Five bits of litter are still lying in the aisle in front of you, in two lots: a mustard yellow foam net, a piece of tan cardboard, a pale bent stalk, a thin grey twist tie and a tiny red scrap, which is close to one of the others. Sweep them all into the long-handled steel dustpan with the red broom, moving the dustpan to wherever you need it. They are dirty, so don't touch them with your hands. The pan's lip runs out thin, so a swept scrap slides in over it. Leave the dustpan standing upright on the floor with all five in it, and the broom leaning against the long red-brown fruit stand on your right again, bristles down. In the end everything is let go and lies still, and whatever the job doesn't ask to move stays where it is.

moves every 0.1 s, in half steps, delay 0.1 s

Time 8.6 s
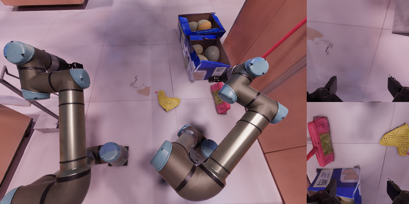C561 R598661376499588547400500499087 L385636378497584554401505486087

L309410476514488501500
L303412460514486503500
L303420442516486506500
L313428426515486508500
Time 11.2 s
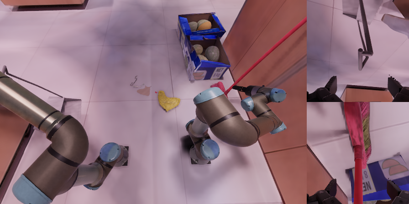C561 R661706394495574567403481514087 L311605352478571568405500470087

hold
hold
hold
R499508508500500500483 L499510506500500500485
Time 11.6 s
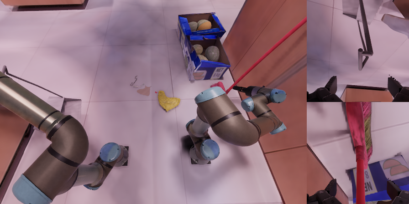C561 R662707394495574567403481514087 L311605352478571568405500470087

R498518516500500500483 L497520512500500500485
R498526524500500500484 L494530517500500500486
R498526522 L496528518
R498526522 L496528518
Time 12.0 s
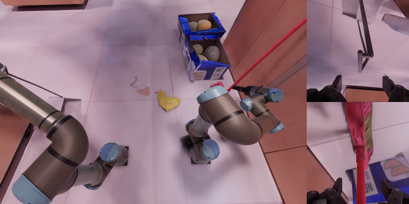C561 R662709396495574567403481514070 L310609354478571568405500470073

R498526522 L498528518
R496526524 L496528516
R496526522 L496528516
R496524522502500500472 L496526518500498500471
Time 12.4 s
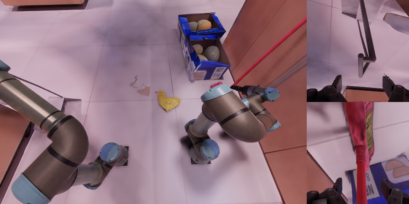C561 R662714400495574567403481514070 L309614357478570568405500470073

R498526520502500500472 L496526520500498500471
R498524522500500500474 L496526522500500500471
R498524522500498500490 L496524520500500500486
R498524522 L494528521
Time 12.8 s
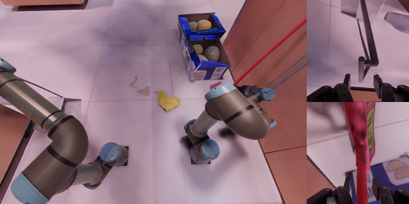C561 R661718404495574567403481514042 L308618360478570568405500469044

R498524522 L494528521
R498522524 L494530521
R498522520 L494526519
R499514514 L494524517500500500492
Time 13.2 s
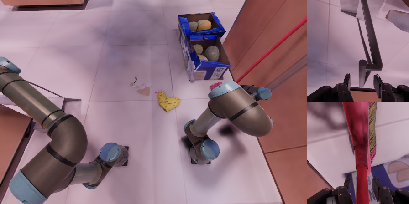C561 R661722408494573568403481513042 L307623364478570568405500469044

R499510508 L494522517500500500492
R500504504500500500460 L497516512498500500460
R500502502500500500460 L499508506498500500464
R500500502500500500460 L502502502500500500465
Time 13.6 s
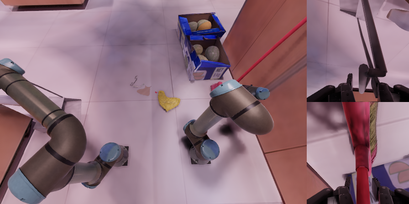C561 R661724409494573568403481513032 L306626366478571567405500469028

R500500500500500500476 L502500502500500500480
R500500500500500500479 L502500502500500500488
R500500500500500500479 L502500500500500498487
R500500500500500500479 L500500500500500500487
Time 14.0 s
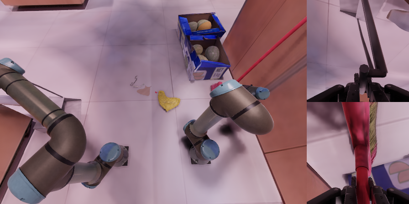C561 R661724410494574568403481513021 L306626366478571567405500469013

hold
hold
hold
hold
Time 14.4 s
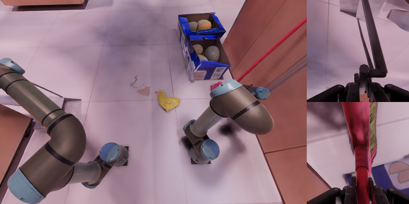C561 R661724410494574568403481513021 L306626366478571567405500469013

R496488500500500498490 L500494500
R490478501501500494490 L500486500
R486470501499500492490 L500482500
R484472496505500492490 L500478502
R485472492509502495490 L500480502
R483470490513502495490 L500476502
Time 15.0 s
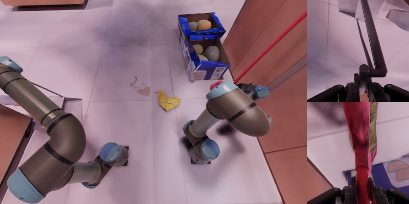C561 R658720409497573568402484513021 L306624366478571567405500469013

R483470490513502495490 L500478502
R483470490513500493490 L500478502
R489480493509500495490 L500484502
R488478495509500495490 L500484502
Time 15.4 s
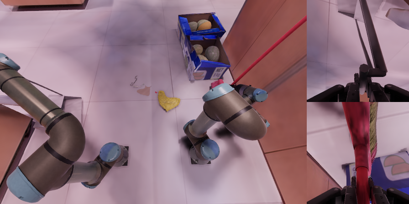C561 R655715407500568574402487513021 L306621366478571567405500469013

R489478493510500497490 L500482502
R483470490513500495490 L500478502
R483470488513500495490 L500476502
R483470490513500493490 L500478502
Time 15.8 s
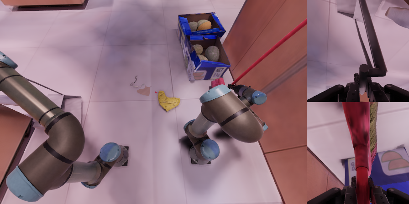C561 R653711406502563578401488512021 L306618366478571567405500469013

R489480493508500497490 L500484502
R494490497 L500492502
L500496502
L500496502
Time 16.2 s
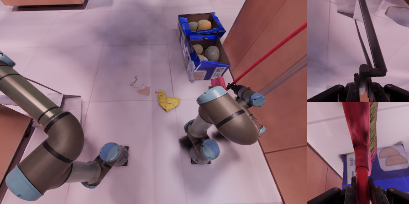C561 R651708405503560580401489512021 L306616366478571567405500469013

hold
hold
hold
R489500505
R456506516496498500490
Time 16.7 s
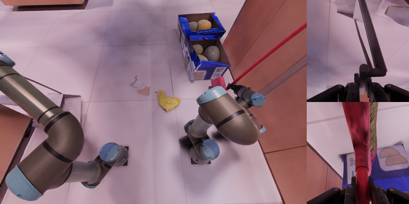C561 R651708405503560580401490512021 L306615366478571567405500469013

R409512529488496499490
R364514534482496496490
R334512533483496494490
R317508523485496492490
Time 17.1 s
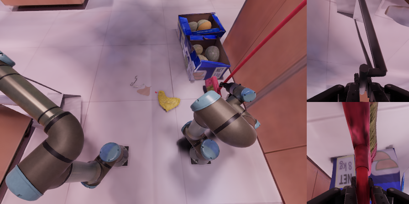C561 R634709410503565576401492510021 L306615366478571567405500469013

R312502511489498491490
R320494495493500489490
R335488485497500492490
R360484478501500492490
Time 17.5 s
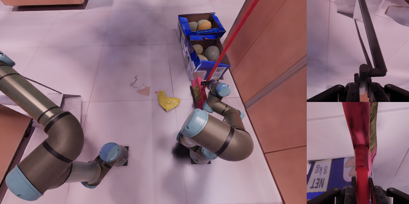C561 R602709411506570572400498510021 L306615366478571567405500469013

R394484477503500494490
R434490481
R471496491
R492500495
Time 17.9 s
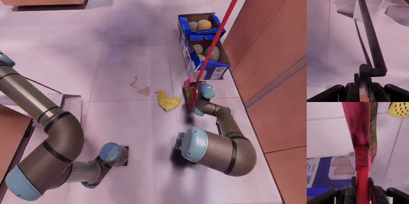C561 R584707408508569572400501509021 L306615366478571567405500469013

hold
hold
hold
hold
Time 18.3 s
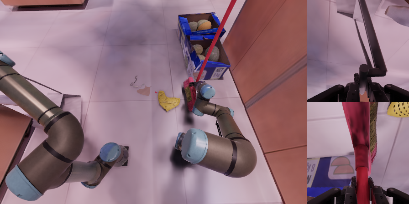C561 R583706408508569572400501509021 L306615366478571567405500469013

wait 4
R489500505500502500490 L509500509500502500490
R479500510 L516502518
R471500513 L521502526500504500490
R472498513500502500490 L522502524500504500490
R472498513 L522500524500506500490
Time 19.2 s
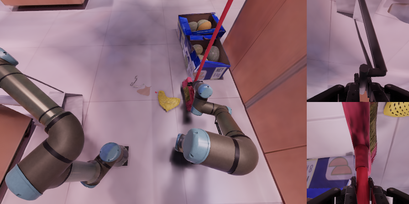C561 R580707409508569572401501510021 L309616370479571567404500470013

R472498513500504500490 L522500524
R472500513 L522500524500504500490
R472498513500504500490 L522500524500504500490
R481498510 L514500516
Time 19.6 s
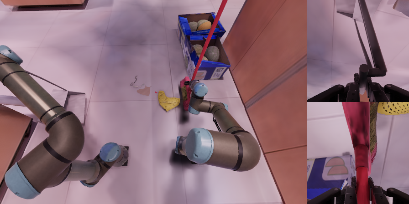C561 R575707411510569571401501512021 L312616375481571568404500473013

R481498510 L514500516500504500490
R479500510 L516502518
R470498515500502500490 L521502526500504500490
R471498513 L521502526500504500490
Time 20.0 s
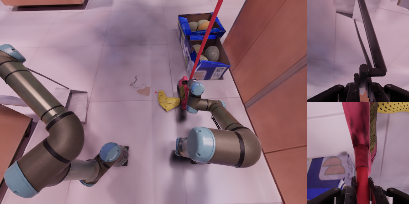C561 R571707413510569571401501513021 L315616378483571569403500475013

R471498513500504500490 L522500524500506500490
R472500513 L522500524
R472500513 L522502524500504500490
R472500513500502500490 L519502526500504500490
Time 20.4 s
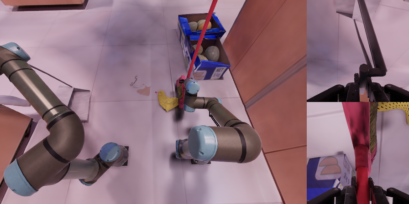C561 R566707415512570571401501515021 L319616383485571569402500478013

R479498510 L514502518
R479498512500504500490 L516500518500504500490
R477500510 L516502520
R471500513 L521502526500504500490
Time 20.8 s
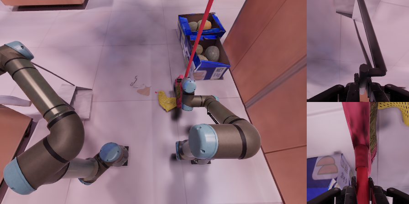C561 R562707417513570571401501516021 L322616387487571570402500481013

R471500513500502500490 L519502526500504500490
R472500513 L519502526500506500490
R471500513498504500490 L519502526
R472500513 L519502526500504500490
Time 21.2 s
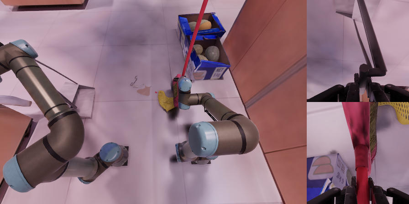C561 R556707419514570570402501518021 L326616392489571570401500484013

R471500513 L519502526500504500490
R479502508 L514504518
R479500510500502500490 L516502520500504500490
R477500512 L516500520
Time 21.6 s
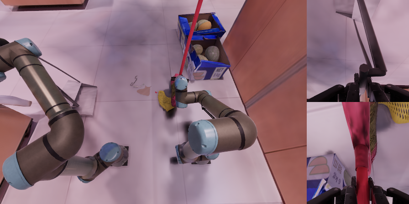C561 R552708421514570570402501519021 L329617396490570570401501486013

R471500513500504500490 L519502526500504500490
R471500511 L519502526500504502490
R472500513 L519502526500506502490
R472500513500502500490 L519502526
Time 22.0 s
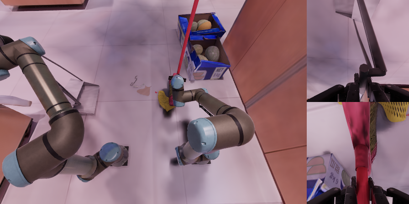C561 R547708422516570569402501521021 L332617400492570571401500488013

R471500513 L519502526498504500490
R471500511500504500490 L519502526498504500490
R479500510 L514502520
R479500510 L514502520500504500490
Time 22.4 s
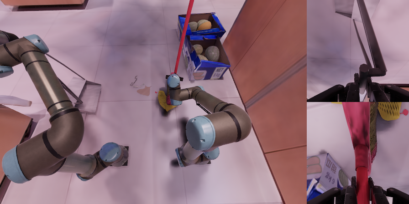C561 R542708425517571569402501522021 L336617405494571570400500491013

R477500512500502500490 L516500522
R471500513 L519500526500504500490
R471500513498504500490 L519502526500504500490
R471500511 L519502526500506500490
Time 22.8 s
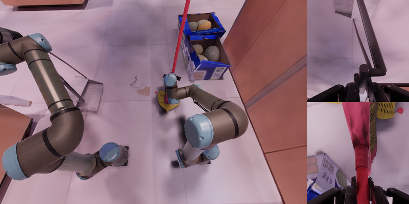C561 R538708426517571569403501523021 L339617409495571571400500493013

R471500513 L521502526
R473502511500502500490 L521502526500506500490
R471500513 L519502526
R479500510 L512502519
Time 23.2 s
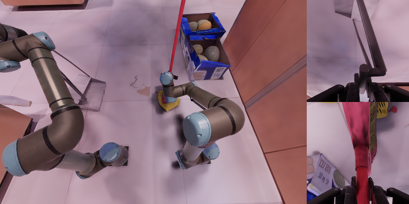C561 R533708428518571568403502525021 L343617414498571571400500497013

R479500510500502500490 L514500520500502500490
R477500510 L514502520500504500490
R471500513500504500490 L519502526
R471500513 L521502526500506500490
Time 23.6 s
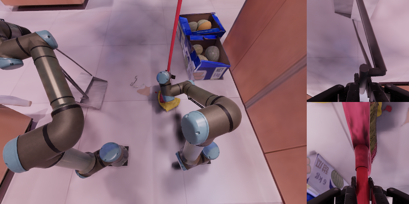C561 R529708430519571567403502526021 L346618418499571571400500499013

R471500513500504500490 L521500526
R471500511 L519500526500506500490
R471500513 L519502526
R472502513500502500490 L519502528500504500490
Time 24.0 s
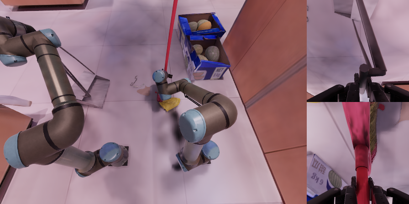C561 R524708432520571567404502528021 L349618423501571571400500502013

R479502510 L516502520
R479500508500504500490 L514502520500504500490
R477500510 L514502520
R471500513 L519502526500506500490
